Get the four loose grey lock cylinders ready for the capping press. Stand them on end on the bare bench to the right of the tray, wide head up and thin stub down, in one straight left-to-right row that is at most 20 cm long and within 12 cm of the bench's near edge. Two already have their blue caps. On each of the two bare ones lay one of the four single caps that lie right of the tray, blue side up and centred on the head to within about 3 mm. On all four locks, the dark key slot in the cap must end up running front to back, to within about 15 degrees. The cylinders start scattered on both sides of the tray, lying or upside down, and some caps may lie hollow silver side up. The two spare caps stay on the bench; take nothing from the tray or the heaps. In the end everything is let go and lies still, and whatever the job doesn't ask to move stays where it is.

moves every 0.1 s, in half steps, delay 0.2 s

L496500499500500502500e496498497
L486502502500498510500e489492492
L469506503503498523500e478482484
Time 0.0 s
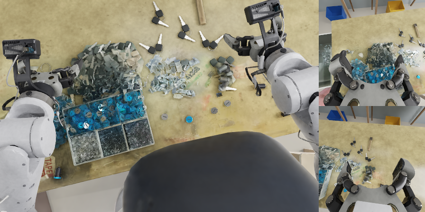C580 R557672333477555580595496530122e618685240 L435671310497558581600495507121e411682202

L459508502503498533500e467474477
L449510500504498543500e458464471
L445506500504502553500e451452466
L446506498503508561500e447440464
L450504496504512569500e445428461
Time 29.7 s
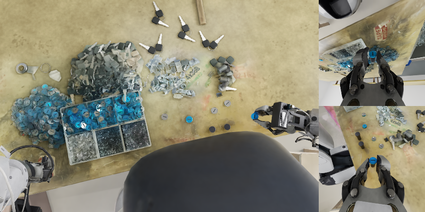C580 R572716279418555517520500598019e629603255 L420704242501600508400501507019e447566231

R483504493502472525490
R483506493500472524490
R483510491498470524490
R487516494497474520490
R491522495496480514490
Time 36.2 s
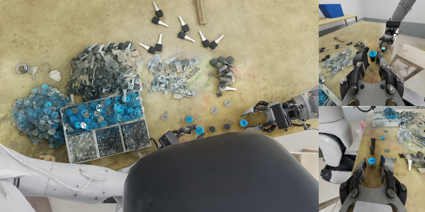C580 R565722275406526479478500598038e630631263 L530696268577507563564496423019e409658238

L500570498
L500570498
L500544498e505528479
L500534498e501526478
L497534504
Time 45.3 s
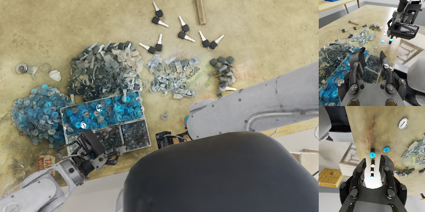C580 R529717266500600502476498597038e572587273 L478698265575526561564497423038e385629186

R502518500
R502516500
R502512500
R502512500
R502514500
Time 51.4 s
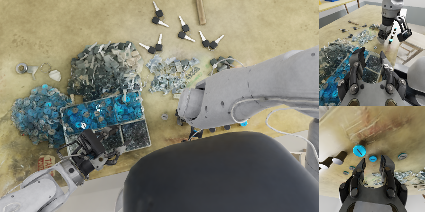C580 R525730280498600501402498521035e563596277 L478698265575525561564497423038e385629186

R498500502502500500482
R500500500500500498482
R500500500500498498482
hold
hold
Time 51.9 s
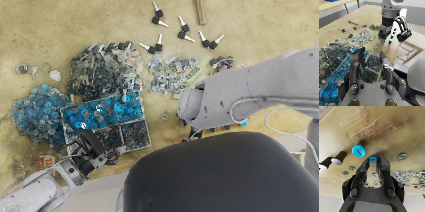C580 R525730280498600501402498521019e563596277 L478698265575525561564497423038e385629186

hold
R500484498500504500490
R500466498
R504458499502518502490
R509458495502532502490
R515468492500536500490
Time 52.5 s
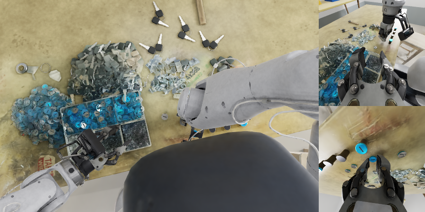C580 R526726279499600501403499525019e564593276 L478698265575525561564497423038e385629186

R515476494500536500490
R517484493502536502490
R520488491502538502490
R522490489500538500490
R520490491500536500490
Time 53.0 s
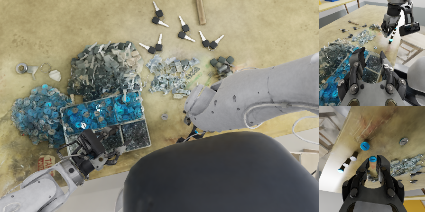C580 R530720277498600502416498555019e569588273 L478698265575525561564497423038e385629186

R522490491500536500490
R522490491500538500490e531496499
R522490491500538500490e533496499
R518488489500538500490
R520488489500538500490
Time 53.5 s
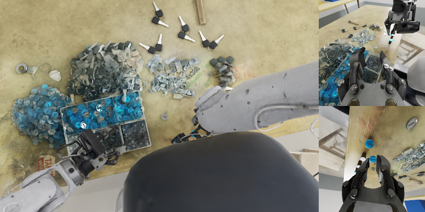C580 R536718274500600502440498580019e574586271 L478698265575525561564497423038e385629186

R520490491500536500490
R513494494500522500490
R511494496500518500490
R513494494500522500490
R513494494500522500490
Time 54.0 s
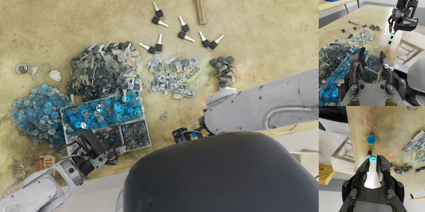C580 R540716272500600502465498594019e580584270 L478698265575525561564497423038e385629186

R509496497500514500490
R509496497500516500490
R511496496500522500490
R509496495500516500490e520504501
R507500497500508500490e516506502
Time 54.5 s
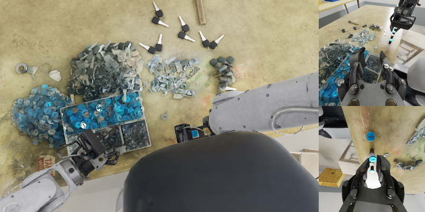C580 R542715270500600502482498598019e582584270 L478698265575525561564497423038e385629186

R503502496500508500490
R501502496
hold
hold
hold
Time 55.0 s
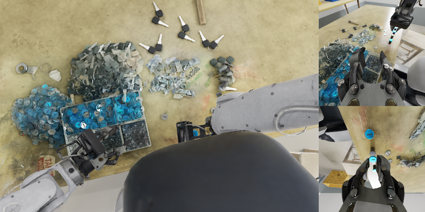C580 R544715270501600502489498599019e584585270 L478698265575525561564497423038e385629186

hold
R500510500
R500518500500498500490
R500522500
R500518500
R502516500
R502514502500498500490
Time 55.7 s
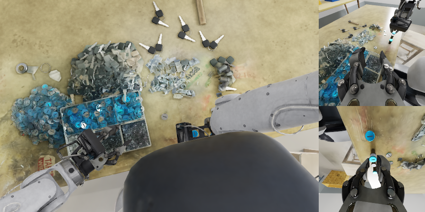C580 R544718270501600502488498599019e583587272 L478698265575525561564497423038e385629186

R502516502
R500516502
R500510500
hold
hold
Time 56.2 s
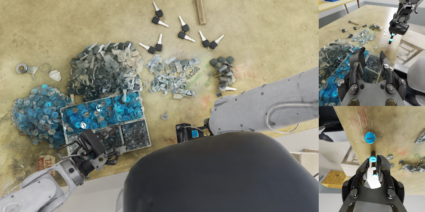C580 R544722269501600502488498599019e581589274 L478698265575525561564497423038e385629186

hold
R500500502500500500518
R500500502500500500518
R500500502500500500515
hold
hold
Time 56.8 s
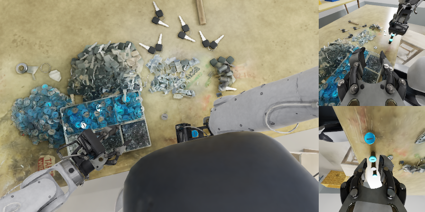C580 R544722270501600502488498599034e581589274 L478698265575525561564497423038e385629186

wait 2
R500486502500498498506
R501472504501498496506
R498470524504498484500
R496476540506496473500
R492492549507494469500
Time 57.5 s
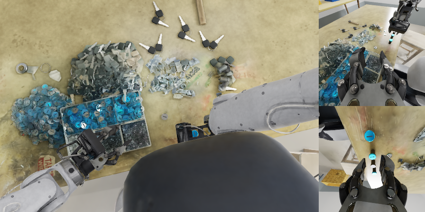C580 R544719271505600502487499599041e580588273 L478698265575525561564497423038e385629186

R495504544506496473500
R497508530503498480500
R499508522502498486500
R499508520502498488500
R500508516502498490500
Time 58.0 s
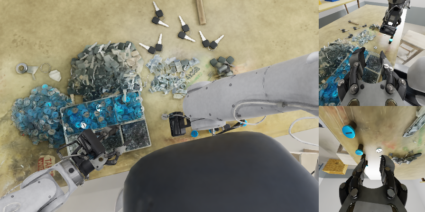C580 R544718280527596507484498599041e567589273 L478698265575525561564497423038e385629186

R500506512501500492500
R500506510501500492500
R501504508
R501504508501500494500
R500504512501500492500
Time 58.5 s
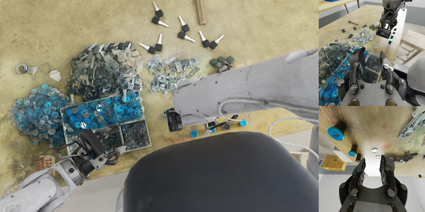C580 R544719284534594508483497598041e561591274 L478698265575525561564497423038e385629186

R499504508
hold
hold
hold
hold
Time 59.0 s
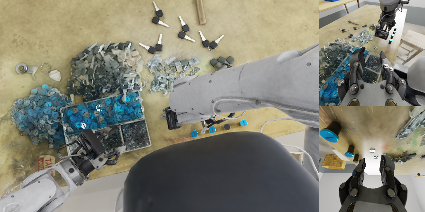C580 R544720286537592509482497598041e559594275 L478698265575525561564497423038e385629186

R506510501
R512520500
R514528500
R512526500
R510522500
R508518501
R506516501
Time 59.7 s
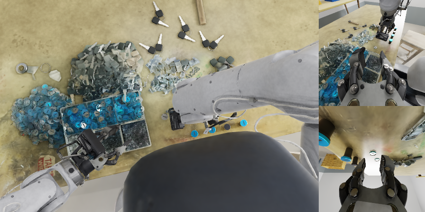C580 R547725286537592509482498598041e559596276 L478698265575525561564497423038e385629186

R504512503
R504510503
R504512503
R504512501
R502508500500498500460
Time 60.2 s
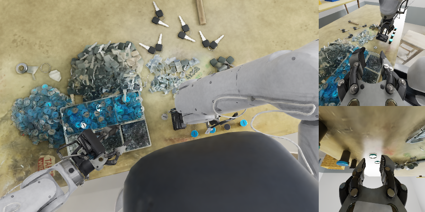C580 R549728286537592509482498598041e558598277 L478698265575525561564497423038e385629186

R500504502500498500460
R498502502500500500473
R498500502500500500482
R500500500500500500482
R500500500500500500482
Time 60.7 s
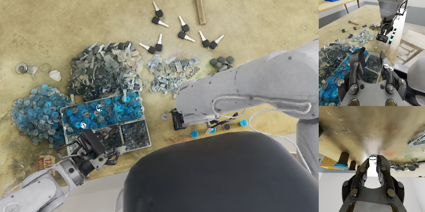C580 R549729287538592509482498598019e559599278 L478698265575525561564497423038e385629186

hold
R500490500499500506490
R500478500498500510490
R508474503497500522490
R510478503495500534490
R520484503493504535490
R521488505492504537490
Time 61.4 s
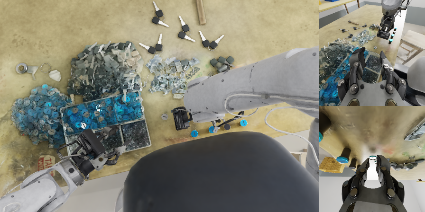C580 R549726287526596507481498598019e566595277 L478698265575525561564497423038e385629186

R521490505494504540490
R524492504494504540490
R522492503492504537490
R522494503492504537490
R521494505492504539490e610528468
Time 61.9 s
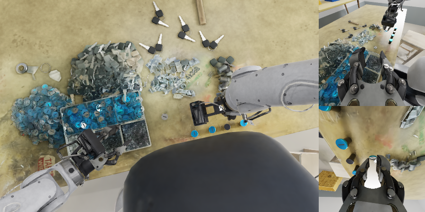C580 R553724287489599500481498598019e594592273 L478698265575525561564497423038e385629186

R523494506492506539490e606536466
R521494511494506540490
R521496509494504538490
R523496510492506537490
R523496510492506539490
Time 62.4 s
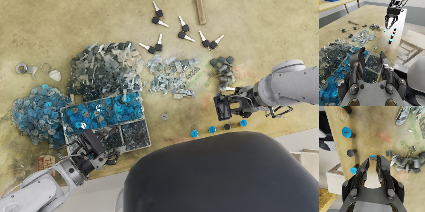C580 R557724288458591494481498598019e615599266 L478698265575525561564497423038e385629186

R523498510494504540490
R523500508492504537490
R523500506492504537490
R523500508492504537490
R523500508492504537490
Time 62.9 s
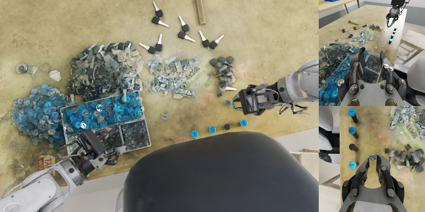C580 R561722289430570488483499598019e629611260 L478698265575525561564497423038e385629186

R523502508492502537490
R523506506493502535490
R524508504493502533490
R516510500495502519490
R512514500496500514490
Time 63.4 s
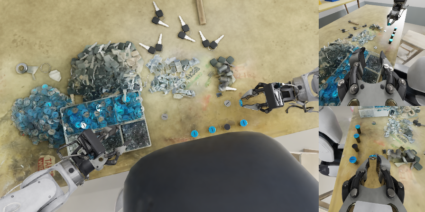C580 R565720290409540486484499599019e631625262 L478698265575525561564497423038e385629186

R508506501497498522490
R508512499498500514490
R505518497497500506490
R502512502
R500512502499500504490
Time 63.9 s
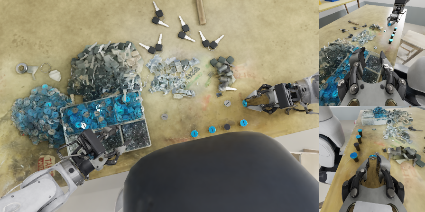C580 R568722290405526485485500599019e628634265 L478698265575525561564497423038e385629186

R500506502499500504523
R500504502500500500523
R499500504502500500519
R497498504
hold
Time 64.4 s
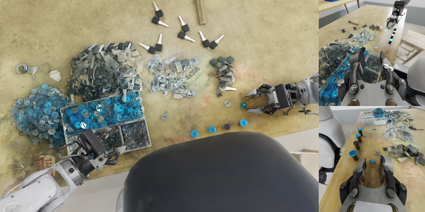C580 R568724290404524485484500599039e627637267 L478698265575525561564497423038e385629186

hold
hold
hold
R500482500501500496500
R500466500501498492500
R502462502505496481500
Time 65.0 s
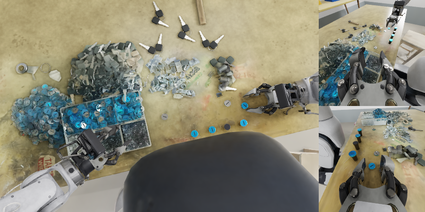C580 R568724290404524485484500599041e627636266 L478698265575525561564497423038e385629186

R504470501507494469500
R502478502509492465500
R500486502511490465500
R500494500511490465500
R500496500512492463500e501450482
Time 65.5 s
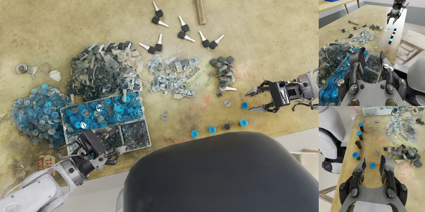C580 R569719290414548481479501598041e631622261 L478698265575525561564497423038e385629186

R500498500512492463500e494448487
R498496500512492463500
R500498498512492463500
R501498496514490464500
R503500496514490462500
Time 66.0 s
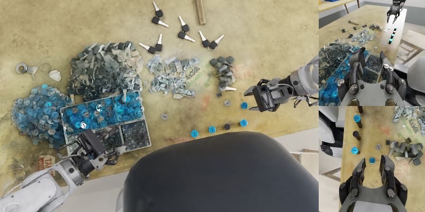C580 R570720290437576483473499596041e630609258 L478698265575525561564497423038e385629186

R501498496512492461500
R501498496514492464500
R501498496514490464500
R501498496514490464500
R500498498514488464500
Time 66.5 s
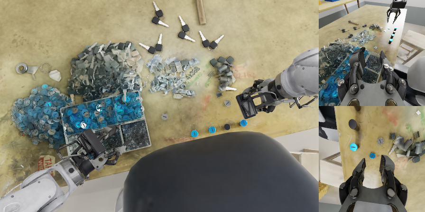C580 R572720291467594490467498594041e620597260 L478698265575525561564497423038e385629186

R501500496513490468500
R499502496512490472500
R499502494507492479500
R499500496504494486500
R500500498501498494500
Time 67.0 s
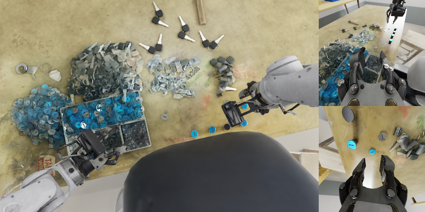C580 R572720291496600501460497591041e607589265 L478698265575525561564497423038e385629186

hold
hold
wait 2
R500512498
R502524500
R502530500
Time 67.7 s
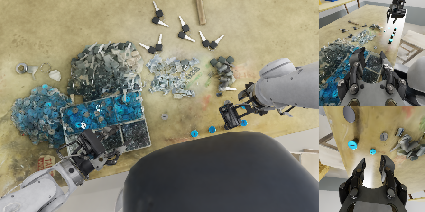C580 R572720291500600502458498591041e603588267 L478698265575525561564497423038e385629186

R502528500
R500522498
R500518500
R500516500
R502512500
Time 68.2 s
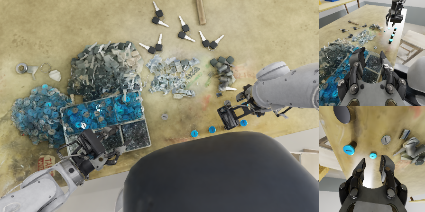C580 R572726290500600502458498591041e602592270 L478698265575525561564497423038e385629186

R502512500
R502512502
R500510502
R500506502502500500460
R500504502502500500460
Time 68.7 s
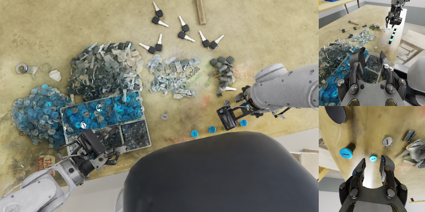C580 R572729290500600502458498591041e602595272 L478698265575525561564497423038e385629186

R500502498500500498473
R500500498500500498482
R500500498500498500482
R500502498500500500482
hold
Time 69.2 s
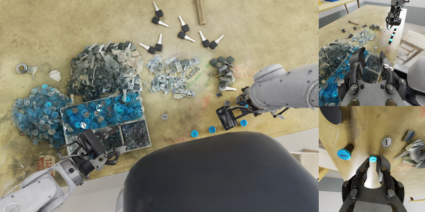C580 R572730291500600503458498591019e601595273 L478698265575525561564497423038e385629186

hold
hold
hold
R500482498
R500466498498502500490
R486454496500518500490
